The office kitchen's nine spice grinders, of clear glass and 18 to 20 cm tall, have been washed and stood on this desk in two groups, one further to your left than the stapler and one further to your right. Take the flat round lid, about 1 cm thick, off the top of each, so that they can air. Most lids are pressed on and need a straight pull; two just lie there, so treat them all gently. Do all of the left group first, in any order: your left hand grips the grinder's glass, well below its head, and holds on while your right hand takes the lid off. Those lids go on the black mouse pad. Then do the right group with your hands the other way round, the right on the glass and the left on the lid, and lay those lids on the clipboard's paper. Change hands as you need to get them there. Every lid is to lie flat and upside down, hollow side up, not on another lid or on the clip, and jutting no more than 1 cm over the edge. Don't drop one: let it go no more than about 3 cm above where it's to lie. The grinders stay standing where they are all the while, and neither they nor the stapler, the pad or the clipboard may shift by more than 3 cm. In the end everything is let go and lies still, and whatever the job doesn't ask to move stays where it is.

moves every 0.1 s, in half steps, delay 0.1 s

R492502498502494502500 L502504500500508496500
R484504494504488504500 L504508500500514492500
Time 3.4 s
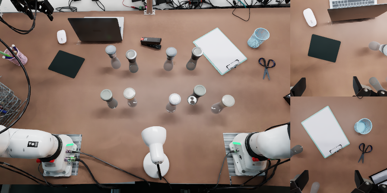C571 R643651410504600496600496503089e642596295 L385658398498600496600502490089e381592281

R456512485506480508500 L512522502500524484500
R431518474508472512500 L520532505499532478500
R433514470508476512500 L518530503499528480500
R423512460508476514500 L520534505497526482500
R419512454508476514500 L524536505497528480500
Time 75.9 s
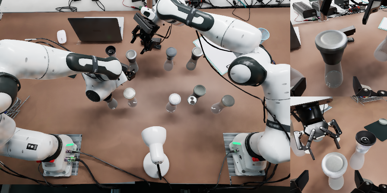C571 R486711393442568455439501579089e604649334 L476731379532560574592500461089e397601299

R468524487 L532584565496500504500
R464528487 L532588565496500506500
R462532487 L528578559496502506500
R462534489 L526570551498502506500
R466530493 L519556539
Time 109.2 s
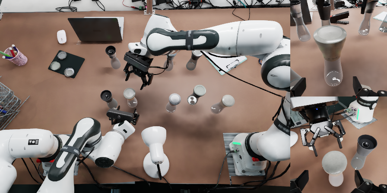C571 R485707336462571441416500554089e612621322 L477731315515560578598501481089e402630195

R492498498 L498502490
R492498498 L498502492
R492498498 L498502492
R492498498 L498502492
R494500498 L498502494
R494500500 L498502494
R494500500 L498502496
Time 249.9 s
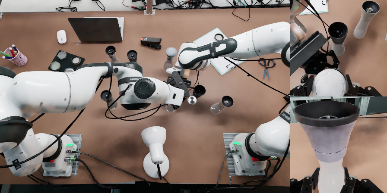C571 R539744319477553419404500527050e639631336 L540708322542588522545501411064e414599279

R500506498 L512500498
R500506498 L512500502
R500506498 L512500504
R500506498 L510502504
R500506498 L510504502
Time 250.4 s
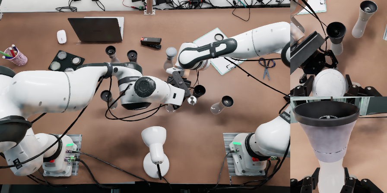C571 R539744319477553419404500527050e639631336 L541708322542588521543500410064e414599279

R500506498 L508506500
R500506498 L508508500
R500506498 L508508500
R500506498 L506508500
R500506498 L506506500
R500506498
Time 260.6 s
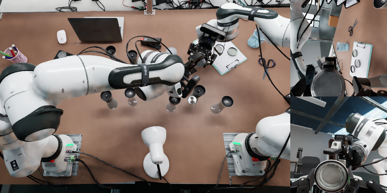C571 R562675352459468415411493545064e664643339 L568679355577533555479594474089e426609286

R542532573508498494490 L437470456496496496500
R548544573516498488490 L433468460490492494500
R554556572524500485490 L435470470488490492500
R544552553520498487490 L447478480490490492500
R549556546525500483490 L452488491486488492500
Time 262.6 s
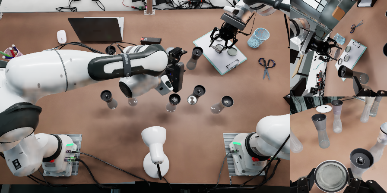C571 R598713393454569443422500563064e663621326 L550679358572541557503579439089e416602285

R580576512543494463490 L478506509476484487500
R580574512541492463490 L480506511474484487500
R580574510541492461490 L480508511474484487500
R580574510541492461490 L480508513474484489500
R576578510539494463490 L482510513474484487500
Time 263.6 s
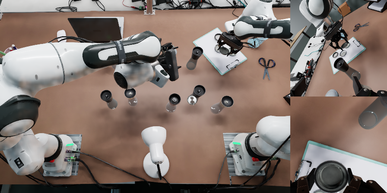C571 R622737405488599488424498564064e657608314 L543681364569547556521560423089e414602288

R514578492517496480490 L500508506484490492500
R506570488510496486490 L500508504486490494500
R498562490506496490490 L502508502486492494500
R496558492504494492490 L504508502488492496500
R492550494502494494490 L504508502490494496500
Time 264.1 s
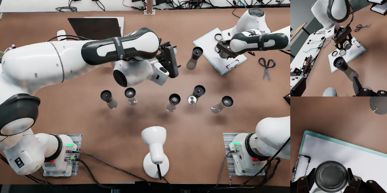C571 R626747405498600499424499565064e655608316 L542681365568548555526555420089e413602288

R490550494500494496490 L504508502492494496500
R488550492 L504508502492496496500
R488552492 L504508500492496496500
R486552492 L506506500492496496500
R486552492 L506504500494496498500
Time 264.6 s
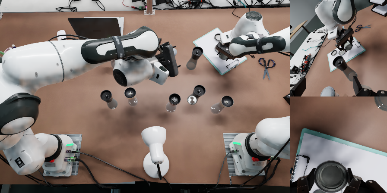C571 R626751405499600501424499565064e655610318 L542682366568549555528551419089e413602289

R486550492 L506502500494496498500
R486544494 L504500502
R486538494
R486534496
R486532496
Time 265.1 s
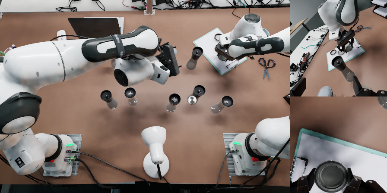C571 R626753405499600501424499565064e655611319 L543683365567550555531549418089e414603289

R486530496
R486530496
R486528496
R490520500
R496510504
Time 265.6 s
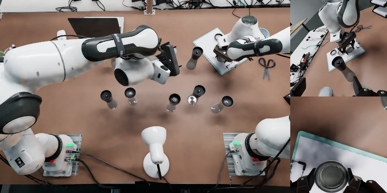C571 R624757404500600500422500563064e655612321 L543682366567550555530549418089e414603289

R502502506
R504496506
R502494502
R502496498
R500498496
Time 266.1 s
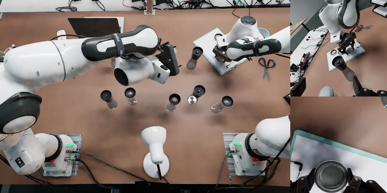C571 R624757405500600500422500563064e656614322 L543683366567550555530549418089e414603289

R500498494
R500498494
R500498494
R502498494
R502498494
R502502494
R500504494
R500508494
R500510492
R500508494500502500514
R500508496500502500512
R500506498500502500512
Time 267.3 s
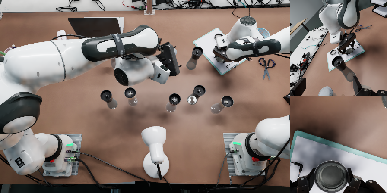C571 R624758405500600500422500563065e655614322 L543683366567550555530549418089e414603289

R500506498500502500508
R500506498
R500506498
R500504498
hold
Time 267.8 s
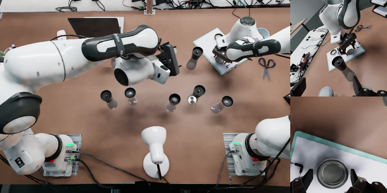C571 R624758404500600499423501563076e655614322 L543683366567550555530549418089e414603289

hold
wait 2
R498478502 L500502500
R500454502 L500502500498498500500
R492426504496498504500 L498504504494494498500
R488398504492498506500 L496508508492492498500
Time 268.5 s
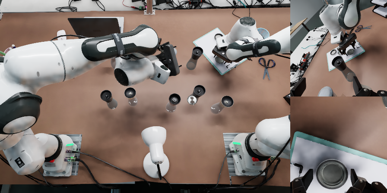C571 R623757405500600500423500563076e655613321 L543682366567550555532548418089e414603289

R490406500490498506500 L494510506494492500500
R474410503486496510500 L490516510490490500500
R456420505482496513500 L486522512488488500500
R454436505482496513500 L484522510490490500500
R438446514481496517514 L482526511488488500500
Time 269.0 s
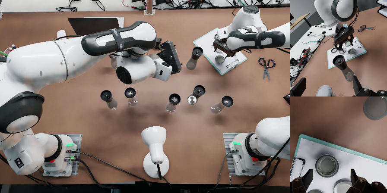C571 R619744407498600495423501564076e654610318 L543683368565552556538542418089e415603290

R423458520479496519514 L480526511486486500500
R407466525477494523513 L480528513484486500500
R421478522481494521500 L480524509490490500500
R413484527481494523500 L480524509490490500500
R409486529479496525500 L482524507488488500500
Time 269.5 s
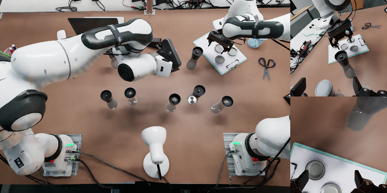C571 R607738410492599487422502563089e653614322 L541687372561555557545535418089e416604291

R397482533479496527500 L482526509486486500500
R413482527481496525500 L482524507490490500500
R409480527483496526500 L478526509490490500500
R405478527481496527500 L478526511488488500500
R395476531481498529500 L478526515486484500500
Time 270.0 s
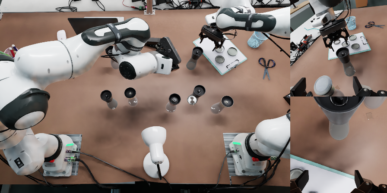C571 R594737415483596479422500563089e651622330 L540690374558558557552528419089e416605292

R411476525483498526500 L478524513490488500500
R407476523481496527500 L476526515488488500500
R403474519479496529500 L475528517486486500500
R391470521477496531500 L473530519484484500500
R409472517481496527500 L476526515488488502500
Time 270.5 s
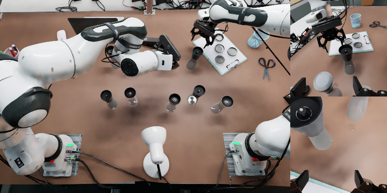C571 R581736419475593473422498563089e648631336 L538693377555561557558521421089e417606293

R408468507477496529500 L474528513486486500500
R402464497471494531500 L476530513484484500500
R406460493469494531500 L476530513484484500500
R402458483465492533500 L476534515482484499500
R403458473461492535500 L475536517482484499500
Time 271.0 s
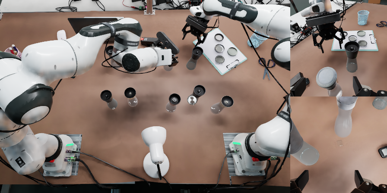C571 R567734418468586460421499561089e641643342 L536697381551565556566512425089e417607295

R419462474465492531500 L478530513484486500500
R429468472467494529500 L482530511486488500500
R439472470471496527500 L486526508486490500500
R445470470473496527500 L490524506488490500500
R453468473475498525500 L492520506490492502500
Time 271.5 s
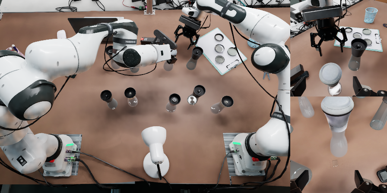C571 R554734411463573443418503557089e630658346 L534702385548570554572504431089e417609298

R465466483481500521500 L492514504494494502500
R468468485485500520500 L496510504494496502500
R472470485487502520500 L498508504
R475468481487500518500 L500508504
R477470481487500518500 L500510506496496502500
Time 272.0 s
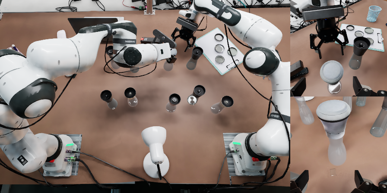C571 R551735409462569439417503556089e627664346 L533704386547571553574501433089e417609299

R475470479487500518500 L502510506
R475472477487500518500 L504510506
R477470477487500518500 L504508504
R481468481488500516500 L502506504
R482466485490500516500
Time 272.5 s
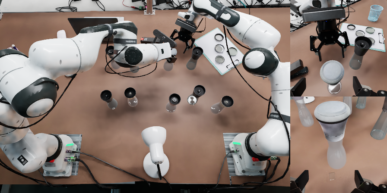C571 R549736406461567437417503555089e626665346 L533705387546572553575501434089e418610300

R484464490492500516500
R484462490492500516500
R486462492492500516500
R486462492492500516500
R492468494494500512500
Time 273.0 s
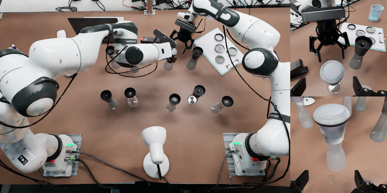C571 R547735405459565436417503555089e626666346 L533705387545572552575501434089e418610301

R498478500496500510500
R502490502498500506500
R504498502
hold
R498504498
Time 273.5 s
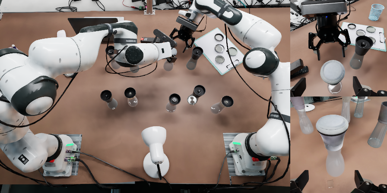C571 R547731405456561434417501556089e627666346 L533705387545572552575501434089e417611301

hold
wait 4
R490514486 L502504502
R481526471 L506508504
R467542453 L512516512
R466550437 L518524517
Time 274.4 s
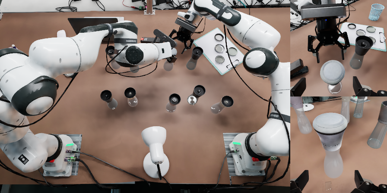C571 R544734404455561434417500556089e627666346 L533706387545572552575501434089e418611302

R482536445 L518522517
R488530446 L521528521
R490526448 L525530523
R491522454 L525530525
R495518460 L525528525
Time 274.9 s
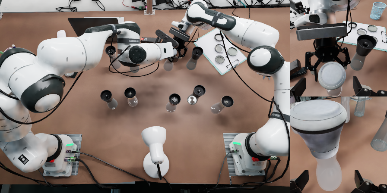C571 R536743394456560434417500556089e630663346 L536711390545573552575500434089e420615305

R503510470 L523522521
R507502480 L520516517
R510496488 L514510510
R512494492 L512504506
R512494494 L508502504
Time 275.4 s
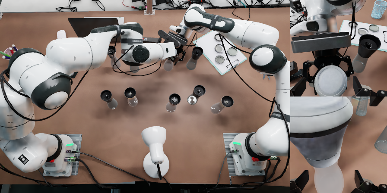C571 R535745391456560433417500555089e631661346 L539715393545573552575500434089e423620308

R510494494 L508500502
R510496492502500498460 L506500502
R506498488500500498460 L504498502
R502502490500500498460
R500506492500500500460
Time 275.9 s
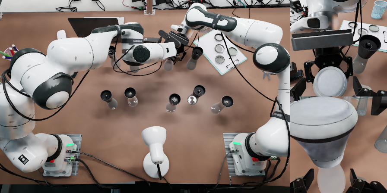C571 R537744391456561434417500556065e633658346 L540715394545573552575500434089e423620308

R500506498500500500460
R500504502500500500460
R500504502500500500460
R500504502500500500460
R500504502
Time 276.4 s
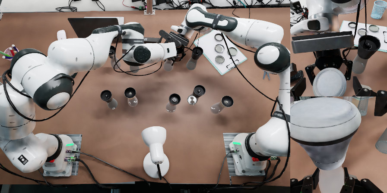C571 R537744390456561434417500556049e634657346 L540715394545572552575501434089e424620308

R500504502
R500504502
R500504502
R500504502
R500504502
R500504502 L500500498498500498460
R500504502 L500500498498500498460
R500504502 L500500498498500498460
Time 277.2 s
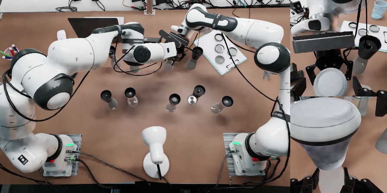C571 R537744390456561434417500556049e634657346 L540715394545572552575501434081e424620308

R500504502 L500502498498500498460
R500504502 L500502500500500500460
R500504502 L500502500500500500460
R500504502 L500502500500500500460
R500504502
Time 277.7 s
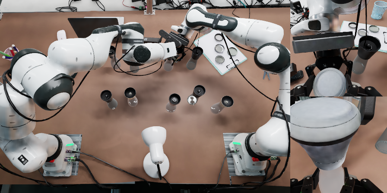C571 R537744390456561434417500556049e634657346 L540715394545572552575501434063e424620308

R500504502
R500504502
R500504502
R500508502 L500500500
R500510502 L500498500
R500510502 L500496500
R500510502 L500494500
R500510502 L500490500
R500510502 L500486500
R500510502 L500482500
R500510502 L500478500
R500510502 L500470500
R500510502 L500464500
R500510502 L500464500
R500510502 L500458500
R500510502 L500452500
R500510502 L500448500
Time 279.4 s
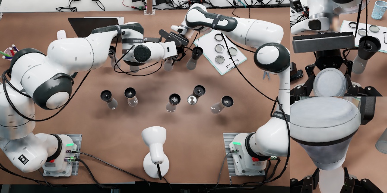C571 R537744390456561434417500556049e633657346 L540715394545573551576500435063e423620308

R500510502 L500444500
R500510502 L500440500
R500510502 L500440500
R500510502 L500440500
R500510502 L500440500
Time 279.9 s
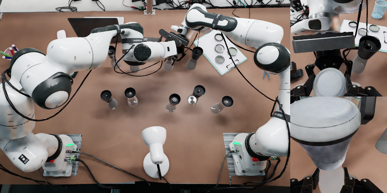C571 R537744390456561434417500556049e633657346 L540715394545574551576499435063e423620308

R500510502 L500440500
R500510502 L498444500
R500510500 L490476496
R500510502 L486514492
R500510500 L486538490494500504490
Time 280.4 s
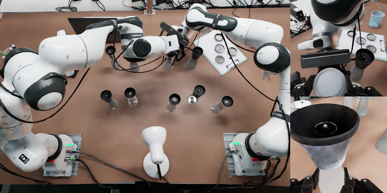C571 R537744390456561434417500556049e633657346 L541702395546570554575501434063e421617306

R500510502 L490540492494500502490
R500510500 L496526498
R500510500 L504508502
R500510500 L510498504
R500510502 L512496504
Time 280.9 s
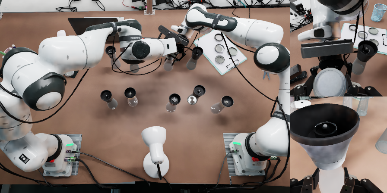C571 R537744390456561434417500556049e633657346 L538707393544573552576501434063e420616306

R500510502 L510498504
R500510502 L510500504
R500510502 L508500506
R500510502 L506500506
R500510502 L506500506
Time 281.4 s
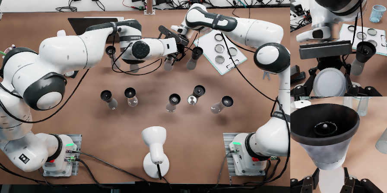C571 R537744390456561434417500556049e633657346 L539707393545573552575500434063e420617307

R500510502 L504498504
R500510500
R500510502
R500510502
R500510502
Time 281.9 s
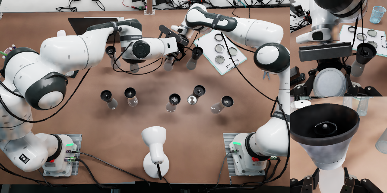C571 R537744390456561434417500556049e633657346 L540707394546572552575500434063e421617307

R500510502
R500510502500500500540 L498496498
R500510502500500500540 L498492498498498498490
R510496516500500500540 L498488500496496496490
R517478531500500500532 L498484500496496496490
R523446549500500502520 L498478504492492492490
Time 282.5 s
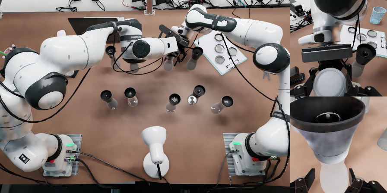C571 R539747392457562435417500556081e633658346 L540706394546572552576498435063e421617307

R530424559498500502508 L498472508490488488490
R523432549 L496476508492490488490
R517432547496504504500 L498476514490488486490
R511434544492510506500 L498478516487484480490
R507432544490518510500 L501480522483480475490
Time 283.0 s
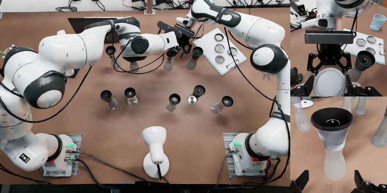C571 R544738400456562435417500556089e632660346 L541703396548571551579490439063e420617308

R505428546486524512500 L503482526481478473490
R501426546484528514500 L507488532479476473490
R501422544482532515500 L511492534479476471490
R497422546477536519500 L515498538477474467490
R495422548477540521500e554494504 L517500543477474465490
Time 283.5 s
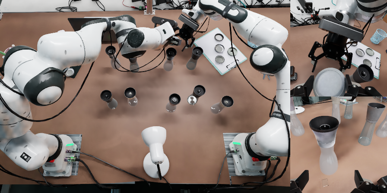C571 R546730410445558440425497566089e634662347 L541699402553569550583471453063e419619310

R496426552475544523500 L519502547475472463490
R496428550473546525500 L519502549473472463490
R505428540469544527500 L520502551471470461490
R511430532467542529500 L520502553471470459490
R519430525463540529500 L522502553471470459490
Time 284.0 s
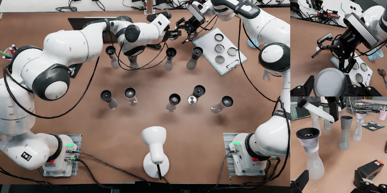C571 R548722422422541453447498585089e644662347 L543700412559564549580444477063e420625316

R523432521461538529500 L522504553473470459490
R528432515459536527500 L524504553473470459490
R530432513457536529500 L524504551473470459490
R530432511457534529500 L526506551471470459490
R532432509457534529500 L526506551471472459490
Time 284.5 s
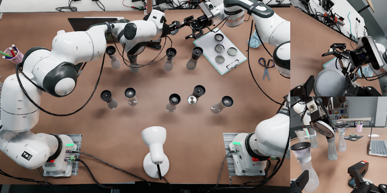C571 R555718428408520467468510594089e657662346 L545701422564557551565424502063e422634321

R530430509459532529500 L526504553473472457490
R526430509459532529500 L526504553473472457490
R520428511461532529500 L524504553473470457490
R514428508463530529500 L527504547475472461490
R508434502469522523500 L525500535481480469490
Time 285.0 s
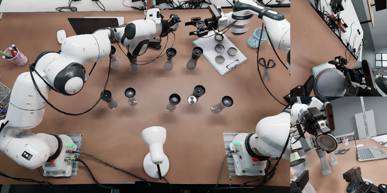C571 R560714432401502483484525596089e668662343 L547704430567551554545414525063e424644325

R500434500473520521500 L527496525485482472490
R496434502475520521500 L527494519485484474490
R492434502475518519500 L527492517487484474490
R494440498481514517500 L524492511491488480490
R492442496484512516500 L522492507493490482490
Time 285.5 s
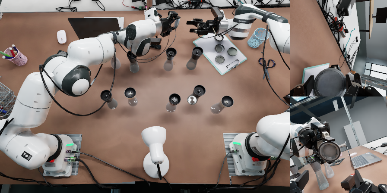C571 R561711435400491497494536593089e674661341 L548705436568546557528412538063e427652326

R488442496486510516500 L520492503492492484490
R484442496488512516500 L518492503492490484490
R486442496490510514500 L518490501492492488490
R490444494494506512500 L518490497496496492490
R496446492496504510500 L516490496498498494490
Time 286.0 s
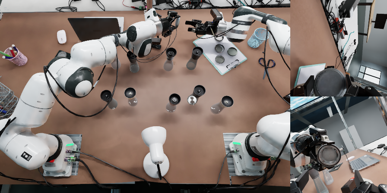C571 R558710435401488503498543590089e675662340 L549705437569544558520412543063e428655326

R500446494498504510500 L514490496
R502448494498504510500 L512490496
R502448494498502510500 L512492496
R502454492500502508500 L508496496
R502470494 L504500498
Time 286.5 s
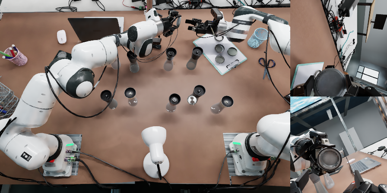C571 R558706435401485505498543590089e677661340 L551704437569543558518412544063e429656326

R498488496
R496498496 L496502504
R496504500 L496500504
R496504502
R498502504
